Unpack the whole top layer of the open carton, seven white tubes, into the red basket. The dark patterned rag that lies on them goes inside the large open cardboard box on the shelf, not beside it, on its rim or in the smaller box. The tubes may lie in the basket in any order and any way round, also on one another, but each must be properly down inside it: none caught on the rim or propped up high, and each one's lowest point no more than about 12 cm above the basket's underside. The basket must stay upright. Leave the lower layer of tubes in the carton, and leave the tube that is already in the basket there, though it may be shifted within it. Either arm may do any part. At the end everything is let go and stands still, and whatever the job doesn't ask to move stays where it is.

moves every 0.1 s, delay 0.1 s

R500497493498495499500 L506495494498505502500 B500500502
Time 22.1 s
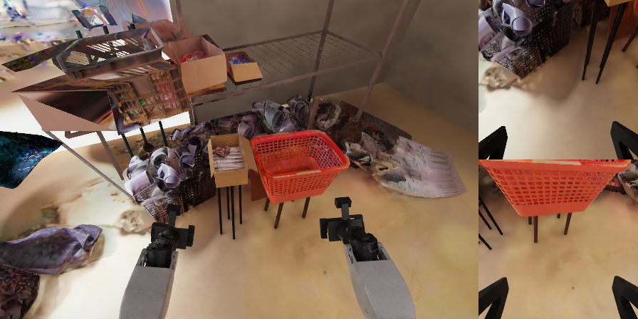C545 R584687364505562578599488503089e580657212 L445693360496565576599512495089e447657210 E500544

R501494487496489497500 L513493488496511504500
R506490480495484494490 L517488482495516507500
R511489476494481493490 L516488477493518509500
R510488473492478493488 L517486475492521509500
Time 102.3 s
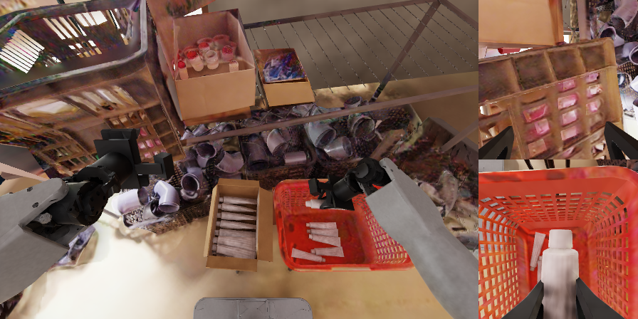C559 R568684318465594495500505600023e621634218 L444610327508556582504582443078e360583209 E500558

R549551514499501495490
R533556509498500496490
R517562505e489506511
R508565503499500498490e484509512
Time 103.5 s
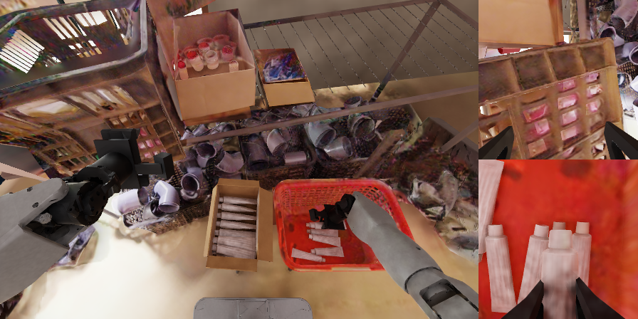C559 R588757321477597491501509600024e602640237 L444610327508556582504582443078e360583209 E500558

R497523506
R497517507
R499509504501500500514
R500503504501500500511
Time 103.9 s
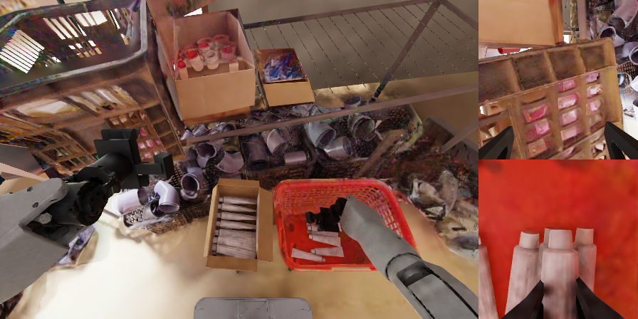C559 R587764322477597491502509600025e595640245 L444610327508556582504582443078e360583209 E500558

R500501502500499500508
hold
hold
R500500502
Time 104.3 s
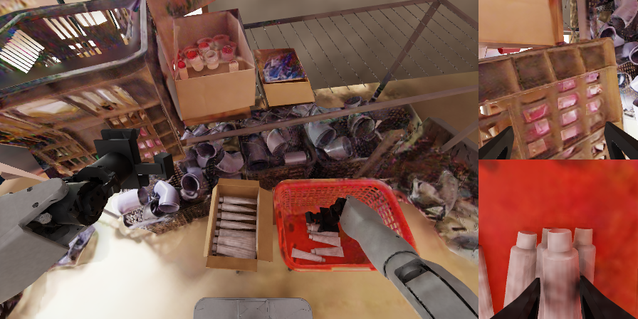C559 R587765322477597491501509600033e595639245 L444610327508556582504582443078e360583209 E500558

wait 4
R500490500
R500479500
R500464501
R507458495500501500500
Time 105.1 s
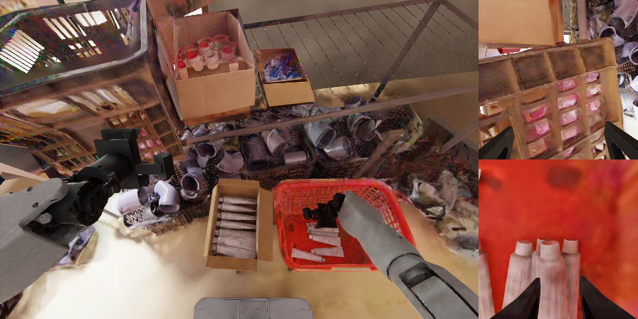C559 R583755326476597492499508600033e600639241 L444610327508556582504582443078e360583209 E500558

R510450491500501501500
R506442493501501502500
R503437496
R503437496501500502500
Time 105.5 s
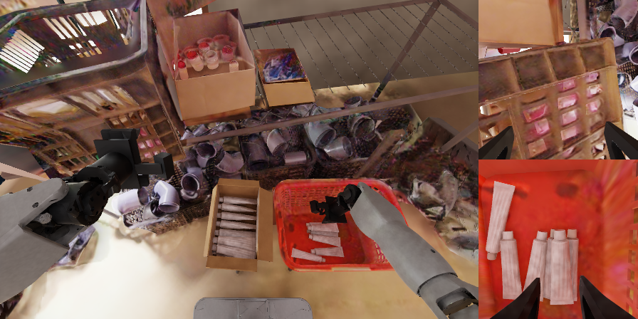C559 R585731324474596493501508600033e613637229 L444610327508556582504582443078e360583209 E500558

R501437496
R501438495501500502500
R495439494501501502500
R490440492501501502500
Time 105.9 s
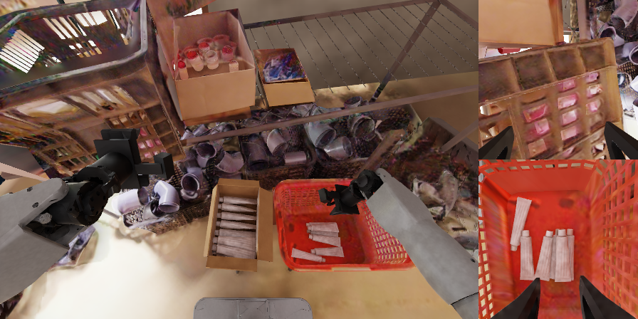C559 R583705324470595495501506600033e623633223 L444610327508556582504582443078e360583209 E500558

R477445488501501503500
R468449485501501503500e517490493
R458458481501502503500e511494494
R453465479501502502500
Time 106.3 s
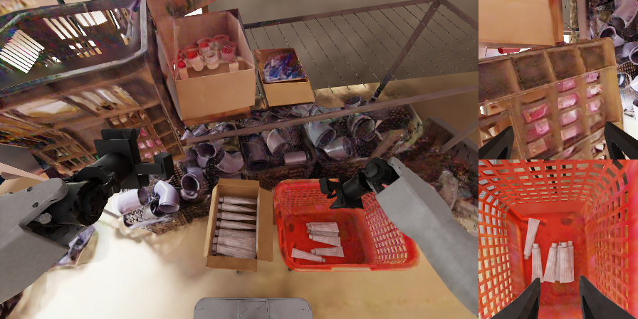C559 R570683319466594497503504600033e627631220 L444610327508556582504582443078e360583209 E500558

R448475479501503502500
R440484476500502503500
R435492473500502504500e481514495
R436494474501503504500e477516494
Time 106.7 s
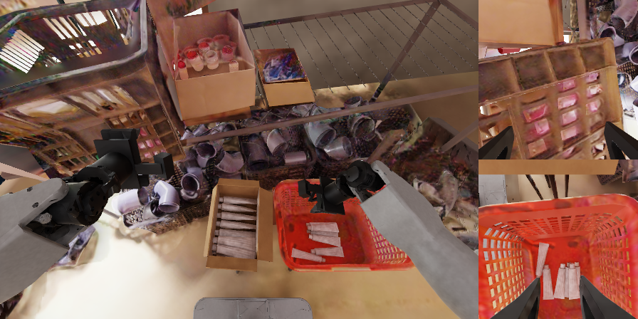C559 R548675311464593500508503600033e623633219 L444610327508556582504582443078e360583209 E500558

R439494477502504503500
R437494478501504503500
R435495477501503503500
R436494478501503503500e453522489
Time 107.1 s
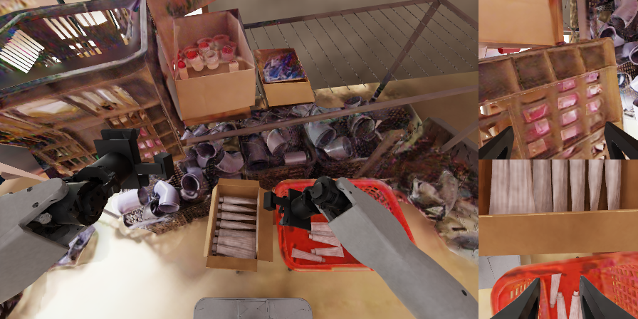C559 R523673302462592503512502599033e611640216 L444610327508556582504582443078e360583209 E500558

R439497480501503503500e446523484
R436502479500504504500e442521480
R440519478499502504500
R450532484499502503500
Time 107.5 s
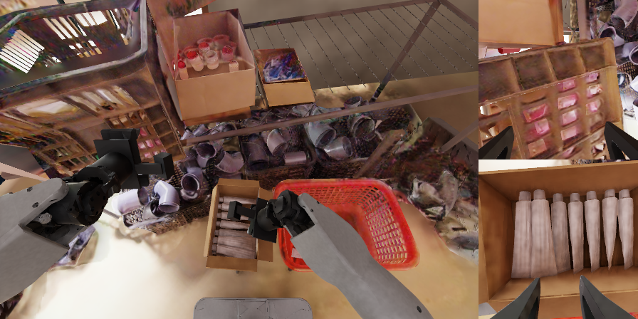C559 R500673296458591508516499599033e593646211 L444610327508556582504582443078e360583209 E500558

R469540493e451510472
R481542497e455507472
R486534496
R488525492
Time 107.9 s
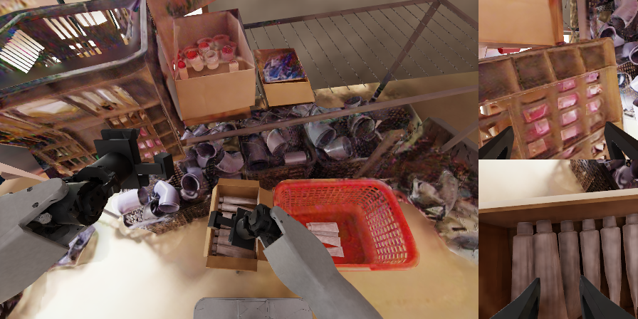C559 R491689295459591508518499598033e578649204 L444610327508556582504582443078e360583209 E500558

R496512497e484501489
R501505500e489501492
R499501499
R497502494
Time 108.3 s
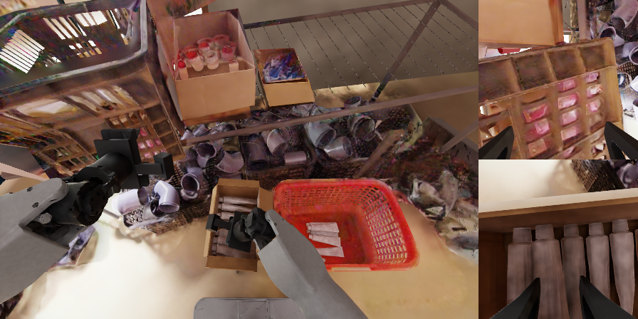C559 R490691296459591509518499598033e573649201 L444610327508556582504582443078e360583209 E500558

R500503496
R501503497
R500502497
R500502498
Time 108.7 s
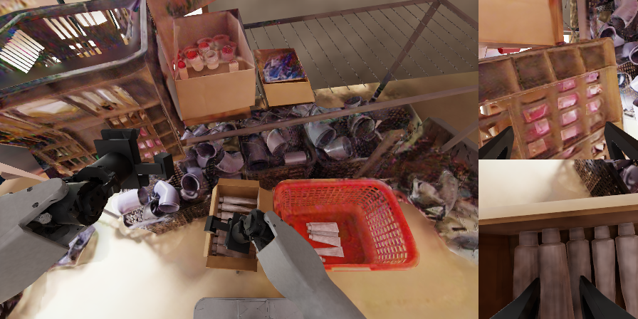C559 R490691295459591508518500598033e573649200 L444610327508556582504582443078e360583209 E500558

hold
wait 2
R498505500500496500500
R496509501500493500500
R496512503500495499500e489502502
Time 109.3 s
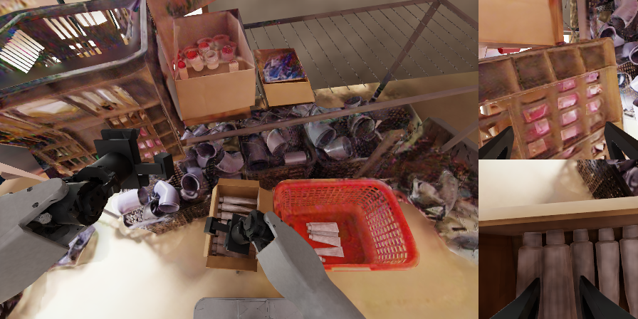C559 R489693293457590505513501599033e572649201 L444610327508556582504582443078e360583209 E500558

R497510507501497499500e484501499
R496510506
R494511502
R499513502
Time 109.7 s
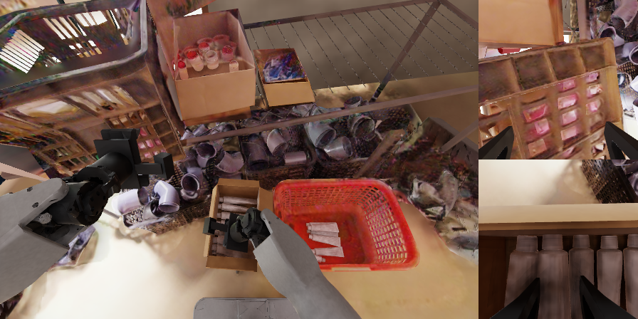C559 R487696295457590504510501600033e569650201 L444610327508556582504582443078e360583209 E500558

R501513503
R501508501e491501495
R501504501e492501495
R498502500500501501476
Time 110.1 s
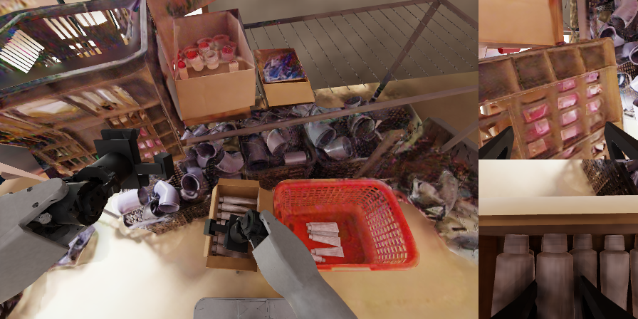C559 R489699296458591504510500599033e567650201 L444610327508556582504582443078e360583209 E500558

R498501501500500500476
R499501501500500500487
R500501502500500500487
R500501501500500500487
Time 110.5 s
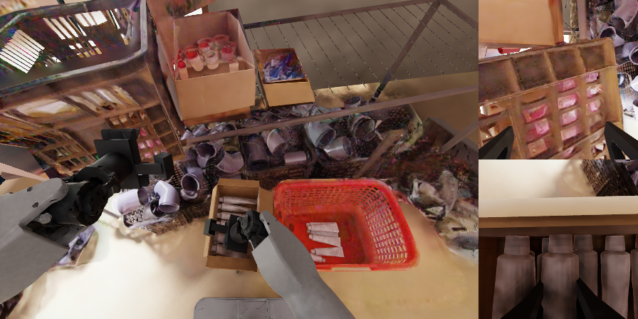C559 R488699296458591504510500599024e566649200 L444610327508556582504582443078e360583209 E500558

R500493501
R500484500
R501473500
R500463502
R501461503e497501503
